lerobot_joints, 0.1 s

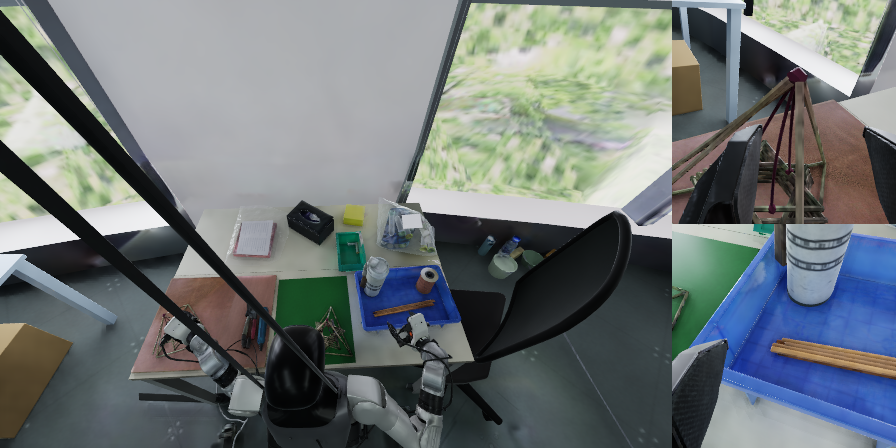R joints 22 -47 -51 -24 42 40 51, 231 -290 142, 83 38 -41, 41 -91 -2, 82. L joints -16 15 58 -32 -20 52 18, 227 460 169, 54 83 -13, 84 -52 17, 48. Camera -96 -67 1002, 66 -1 -75, -1 -100 0
{"right_j1.pos": 22.2, "right_j2.pos": -47.2, "right_j3.pos": -50.6, "right_j4.pos": -24.1, "right_j5.pos": 42.4, "right_j6.pos": 40.3, "right_j7.pos": 51.5, "right_grip.pos": 100, "left_j1.pos": -16.2, "left_j2.pos": 15.4, "left_j3.pos": 57.7, "left_j4.pos": -31.9, "left_j5.pos": -20.0, "left_j6.pos": 52.1, "left_j7.pos": 18.2, "left_grip.pos": 58}

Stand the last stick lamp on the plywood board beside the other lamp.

{"right_j1.pos": 22.2, "right_j2.pos": -47.2, "right_j3.pos": -50.6, "right_j4.pos": -24.1, "right_j5.pos": 42.4, "right_j6.pos": 40.3, "right_j7.pos": 51.5, "right_grip.pos": 100, "left_j1.pos": -10.3, "left_j2.pos": 15.0, "left_j3.pos": 62.3, "left_j4.pos": -44.1, "left_j5.pos": -29.6, "left_j6.pos": 62.7, "left_j7.pos": 11.1, "left_grip.pos": 61}
